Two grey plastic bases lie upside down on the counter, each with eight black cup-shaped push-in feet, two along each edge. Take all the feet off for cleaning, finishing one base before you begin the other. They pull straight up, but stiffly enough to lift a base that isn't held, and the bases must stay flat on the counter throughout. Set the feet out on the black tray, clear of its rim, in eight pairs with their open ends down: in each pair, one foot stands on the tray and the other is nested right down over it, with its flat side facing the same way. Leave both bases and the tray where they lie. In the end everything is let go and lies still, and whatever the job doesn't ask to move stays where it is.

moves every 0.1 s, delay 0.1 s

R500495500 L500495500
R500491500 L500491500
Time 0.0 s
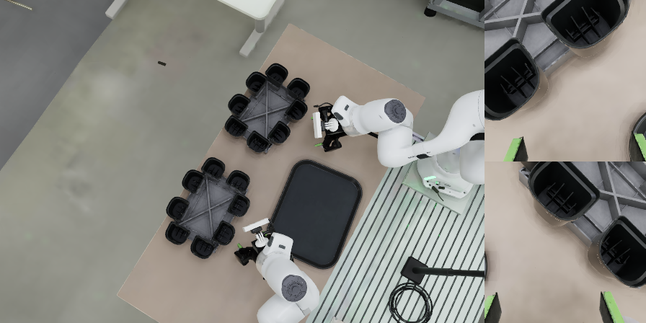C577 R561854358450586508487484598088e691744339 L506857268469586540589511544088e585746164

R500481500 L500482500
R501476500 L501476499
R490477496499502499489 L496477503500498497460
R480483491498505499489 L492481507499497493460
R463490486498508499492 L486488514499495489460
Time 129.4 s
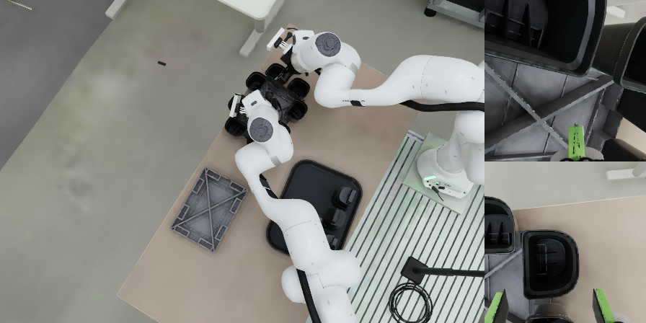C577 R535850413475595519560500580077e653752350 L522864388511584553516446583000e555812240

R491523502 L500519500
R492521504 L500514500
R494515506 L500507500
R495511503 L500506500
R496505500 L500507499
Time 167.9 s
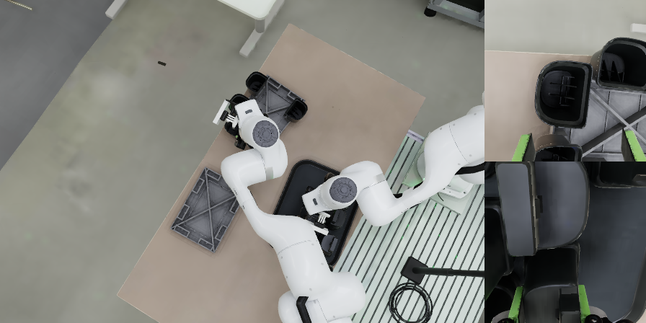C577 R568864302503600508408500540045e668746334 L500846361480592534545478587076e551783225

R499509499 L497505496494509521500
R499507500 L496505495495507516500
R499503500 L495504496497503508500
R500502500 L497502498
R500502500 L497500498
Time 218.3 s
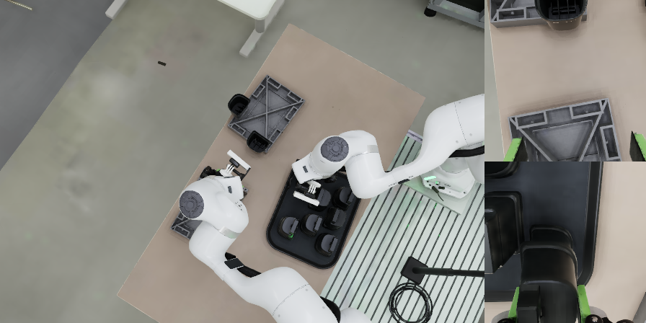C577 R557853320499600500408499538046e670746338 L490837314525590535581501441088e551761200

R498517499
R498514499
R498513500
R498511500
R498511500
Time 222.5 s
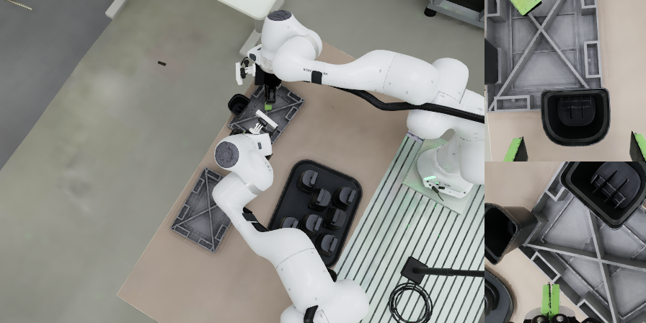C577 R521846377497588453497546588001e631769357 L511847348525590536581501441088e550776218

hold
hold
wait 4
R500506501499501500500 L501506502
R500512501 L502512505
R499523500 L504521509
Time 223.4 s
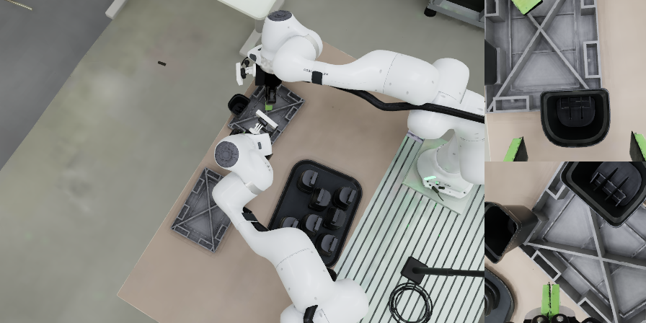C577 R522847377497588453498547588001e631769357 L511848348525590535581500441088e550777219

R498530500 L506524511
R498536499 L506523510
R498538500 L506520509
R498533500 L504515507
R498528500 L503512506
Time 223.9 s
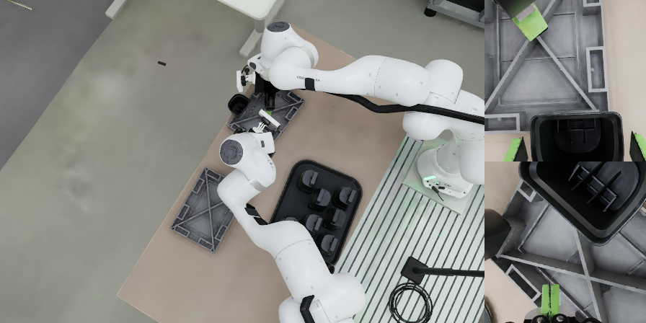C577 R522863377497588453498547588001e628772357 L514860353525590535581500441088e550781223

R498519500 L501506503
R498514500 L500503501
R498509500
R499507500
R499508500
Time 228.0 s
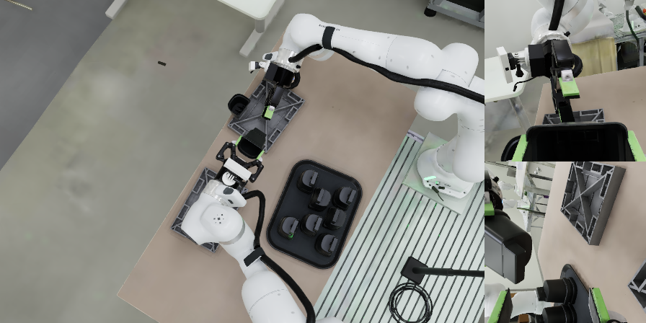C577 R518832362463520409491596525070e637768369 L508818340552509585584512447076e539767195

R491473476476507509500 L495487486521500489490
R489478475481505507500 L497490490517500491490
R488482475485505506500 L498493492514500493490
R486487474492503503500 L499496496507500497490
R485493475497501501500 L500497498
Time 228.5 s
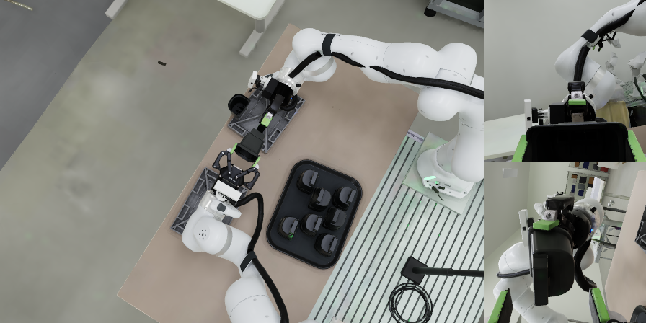C577 R513820348454483413479598492070e637767368 L505814335551475582586514451076e530773192

R485494477 L501498500
R487494481 L502499499
R492498489500501500460
R494498494500501500460
R497498499500501500460
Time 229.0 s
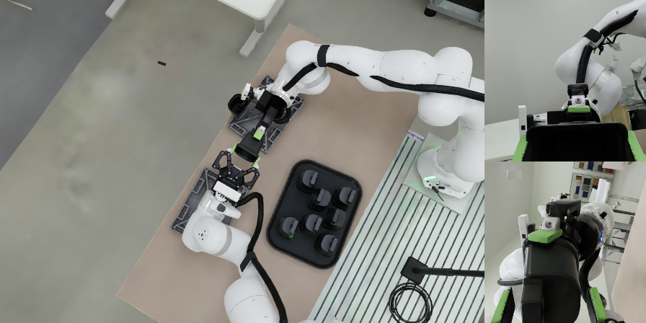C577 R507818338454482413479597491062e636767365 L505813335551474582586514451076e529773192

R498499500500501500460
R499499500500501500460
R499498500500500500460
R499498500500500501460
R499498501499500501460
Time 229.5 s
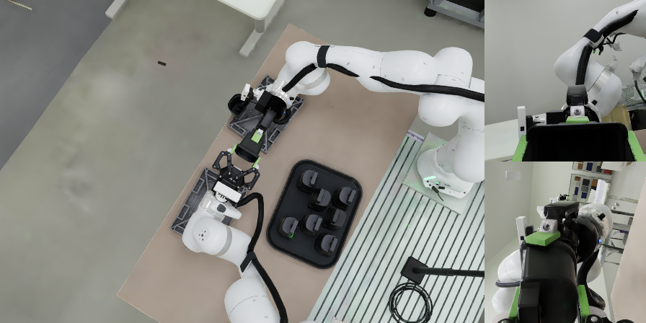C577 R507818338454482413479597491046e636767365 L505813334551474582586514451076e529773192

hold
R499498501
R499498501
R499498501
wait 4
L501502500
L501502500
L501502500499500500514
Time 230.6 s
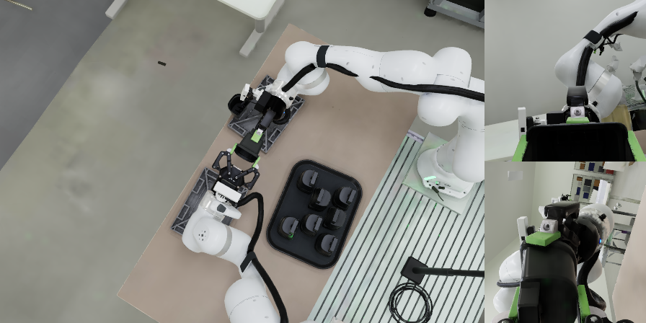C577 R507818338454481413479597490046e636768365 L505812334551474582586515452076e530773192

L501502500499500500512
R501500501 L500502498499500500512
R502505500 L498500495500500500505
R506507504 L493495489
R507506510 L491494483
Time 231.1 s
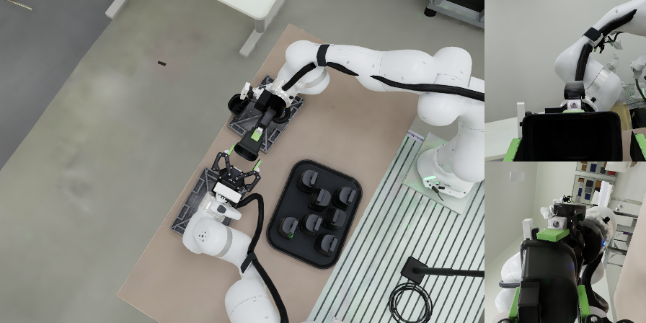C577 R507817339454481414478597490046e636767366 L505813333550475583586514452088e530772191

R512505509507497501490 L490495481499500502500
R516506501513493503490 L489497482498499505500
R517506491520488504490 L489499484496498507460
R518508487523486505490 L489501485495498509460
R520511483526485506490 L489503486493497511460
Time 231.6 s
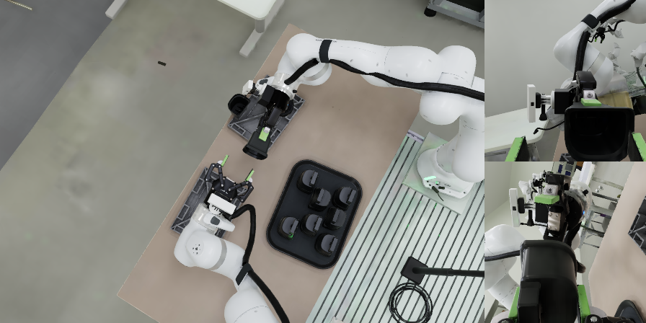C577 R514820339465497407473596508046e638766365 L499813325550482585586519453080e533768187

R523511480528484507490 L488503486493496512460
R524512476530483507490 L488505486492496514460
R524513475530483507490 L488507486491496515460
R525516473530484507490 L486507488490495516460
R525517472530484507490 L487507488490494516468
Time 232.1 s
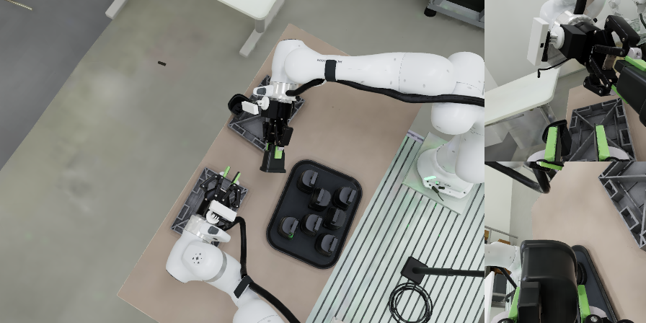C577 R525826328490543410453578542046e642760357 L492816317545507589583533455028e541761184

R526517471530484507490 L488509489489494517478
R525518471529483507490 L487510489489495518488
R524521473529483507490 L486510489489495519500
R523522473530484508490 L486510489489494519500
R521523475530485508490 L487511490489493519500
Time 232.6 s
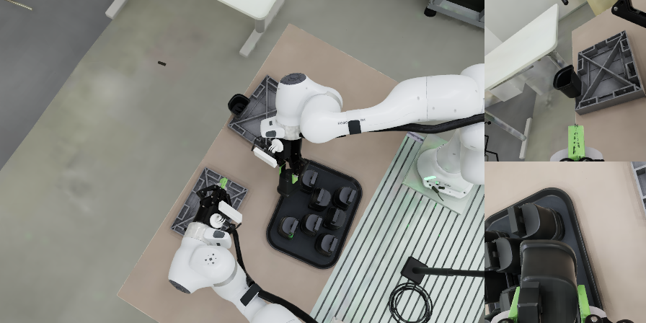C577 R538834313505582443428542555046e651753344 L485822311529536589574551455001e552754183

R521523476529484508490 L488510491489494519500
R516525481527485507490 L487510491489494518500
R513526483525487507490 L486510490489494518500
R511529487520490506490 L487510491489494517500
R509530489516492505490 L489510492490494517500
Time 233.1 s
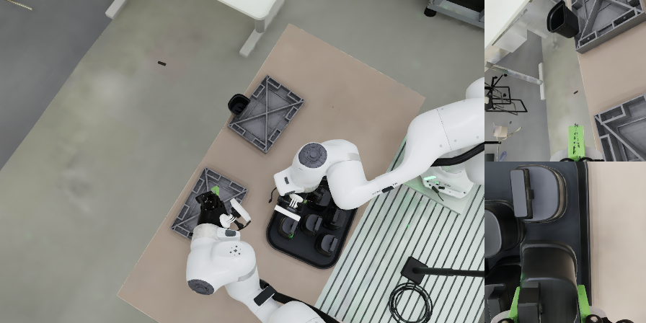C577 R546847300502599489410507544045e658750336 L478828305503559581559564451001e561751183

R504532497508496502490 L489509493490494516500
R500534500503499501490 L489509493491494516500
R497531504 L490507495492495514500
R499525503 L491507495492496513500
R500516500 L492505496493496511500
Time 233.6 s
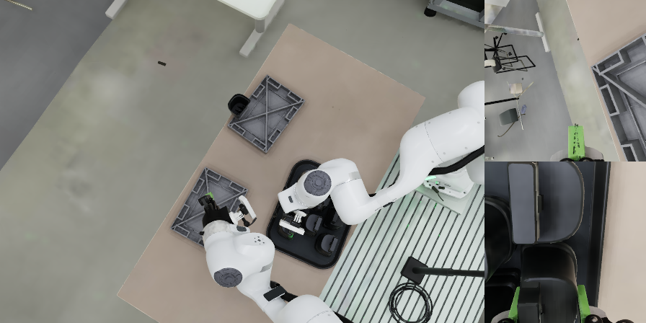C577 R548863299500600499408500539045e654751334 L472833301477569569544570444001e565750184

R500512501 L492504497494496510500
R500508501 L494504498496497507500
R500506501 L495503499497498506500
R500503501 L496500500499499503500
R500502501 L498499501
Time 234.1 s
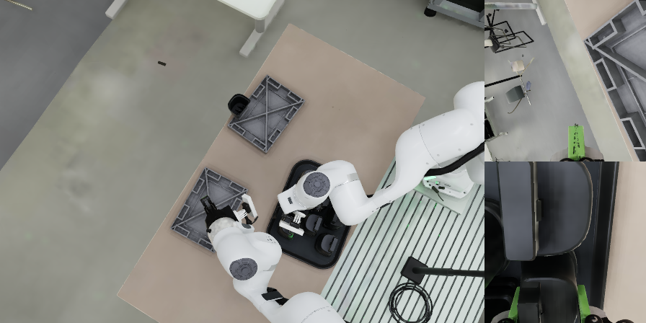C577 R548867298499600499408500539045e653752333 L470836299464571561537571440001e565750185

L499498502
L500497503
L500497503
L500497503
hold
hold
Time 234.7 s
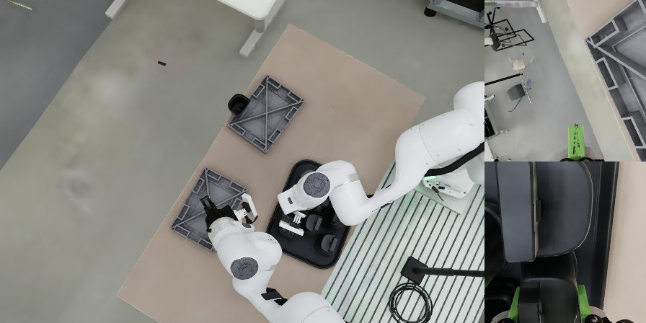C577 R548867298499600500408499539045e652752333 L469836299464570561537571440001e565750185

hold
R500501500500500500514 L500497503500500501500
R500501500500500500512 L501495505501500502500
R500497500500500500512 L502492508502500503500
R499493500500500500506 L503492509502500504500
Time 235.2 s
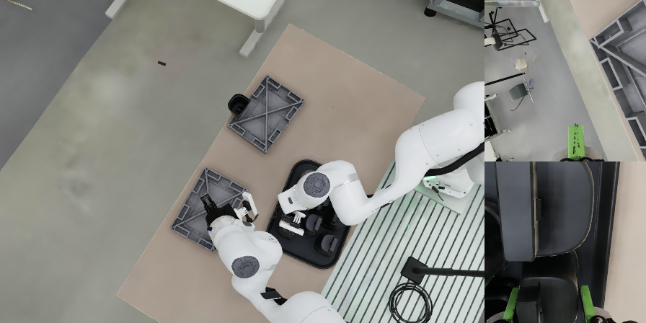C577 R548868299499600500408499539055e653752333 L469834300463569562536572440001e565750185

R500481499 L504490511501500504500
R501472500 L503489513500500504500
R502463499 L502489513499500505500
R502460499 L501489515500500505500
R501465504499499499519 L502491516499501505500
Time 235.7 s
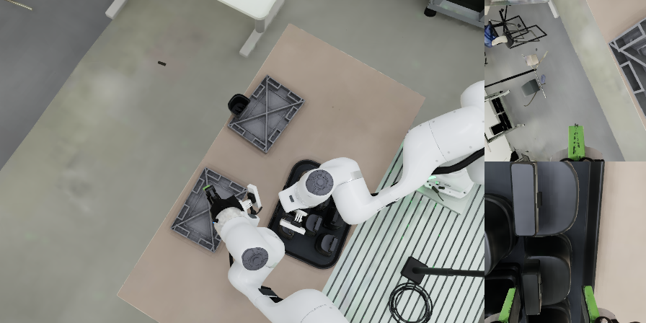C577 R548856299499600500408499540058e657750334 L471829307458566563529575441001e565751186

R499469510499497500519 L501492517498501505500
R498477518499496501515 L501493518497500505500
R497479522499495501507 L501495518497500506500
R496483527499495502500 L501499519497501506500
R493484530498495502500 L502501519496501505500
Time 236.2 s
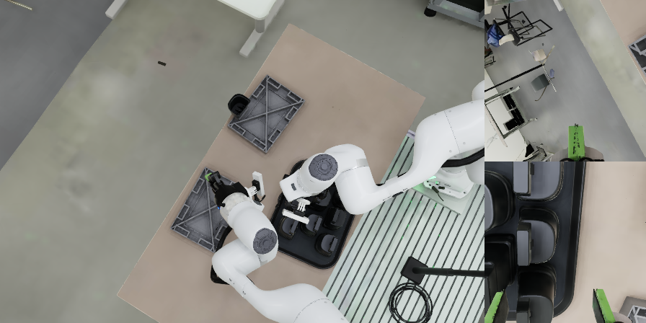C577 R546843307497600499406497534077e662748336 L472825316453564561521575437001e563752190

R491487534497495503500 L503505520496502505500
R490488536496495503500 L505505520496502505500
R487490540496496504500 L507510520497501504500
R485491541495496504500 L509511521497501504500
R481493542495497504500 L513512524498502504500
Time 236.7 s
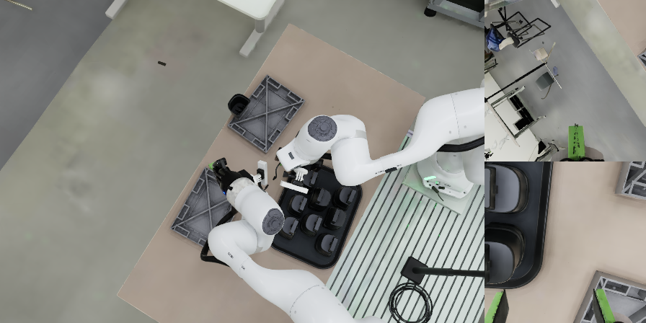C577 R540837327491599494404493527077e663748340 L475829326450564558512571431001e562756197

R478493543495498503500 L515514523498501503500
R473496542495500503500 L518515524499501502500
R471497541495500502500 L522514526499501502500
R470499540495501501500 L525513528499500500500
R469500540495503501500 L526513528
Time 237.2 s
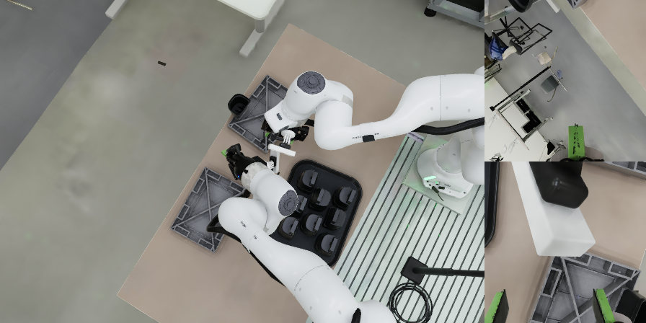C577 R528836350485598487404489527077e655751345 L486837338449564557507569428001e563760206

R468501538495504501500 L528511530500499497500
R469501536495504500500 L529511530501498496500
R470501533495505499500 L529510531502498495500
R471502532496506499500 L530509533502498495500
R474503529496507499500 L529508533502498493500
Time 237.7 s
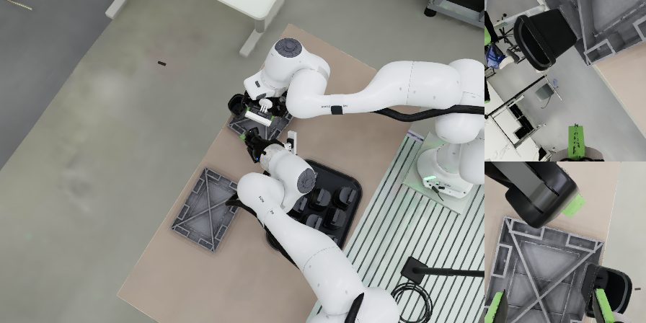C577 R512838370483597481408491537077e640761353 L501844354451567557513570429001e565766216

R475503527496507499500 L527507533502497492500
R478504524496507499500 L525504532503497492500
R481504522496507499500 L523503532504497492500
R485505517496506499500 L520501531504498492500
R488505514496506499500 L518500530504498492500
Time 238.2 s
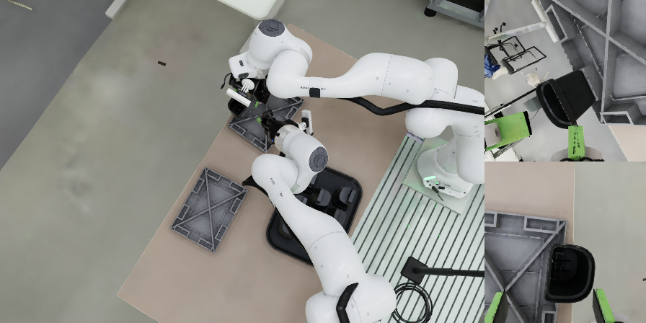C577 R501842384482596478414495550077e628773360 L515847370458570558526571434001e566774224

R491506510496506499500 L513498528503498493500e501519516
R494506507497505499500 L511497526503498493500
R496504504497504499500 L508497521503498495500
R498503502498503499500 L505496517503499496500
L502498509
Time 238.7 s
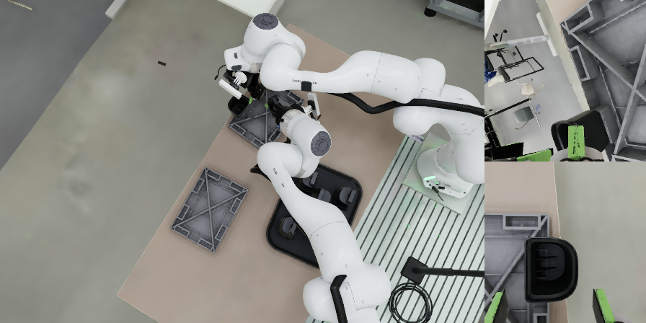C577 R498847389481595476419499558077e623781363 L521846383463570561536571440001e566783231

R500498499 L501499503
R500496499
R500497499
R500498499
hold
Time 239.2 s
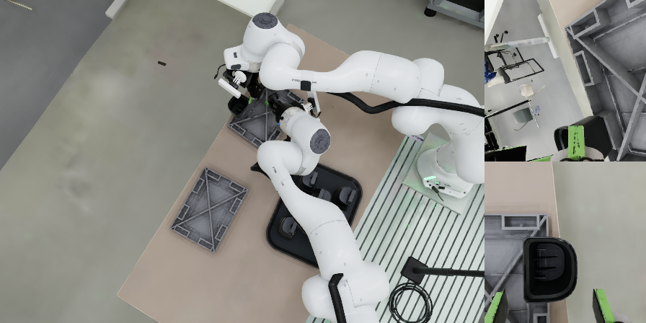C577 R498847389482595475419500559077e623781363 L521846384464570561537571440001e566785232

hold
hold
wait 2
R499506498 L501505500
R498512496 L501511500
R495521494 L501522500
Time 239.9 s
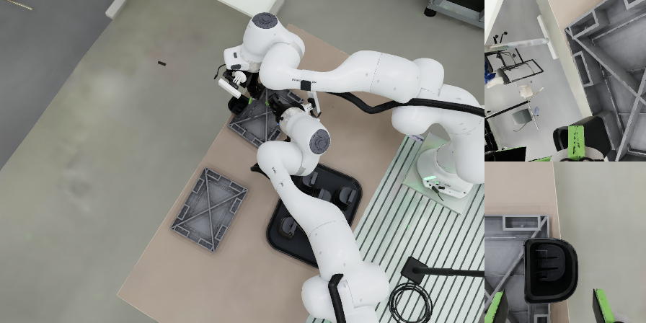C577 R498848388482595475419500559077e623782363 L521847384464571561537571440001e566785232

R494525493 L499529501
R494525493 L499535501
R495523494 L499536502
R497516496 L500532501
R497513497 L500527502
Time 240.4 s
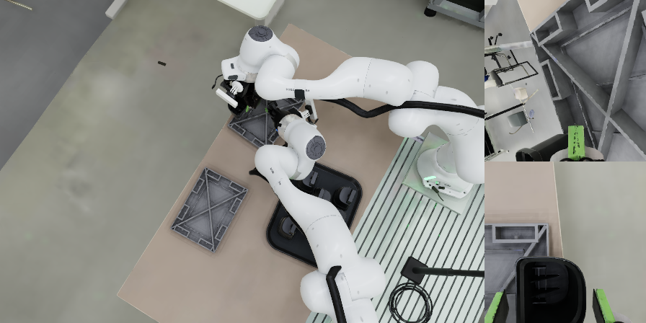C577 R495859385482595475419500559077e621784363 L522863384465571561538571440001e566790235

R498507498 L499517502
R499504499 L499512502
L499508501
L500507500
L500507500
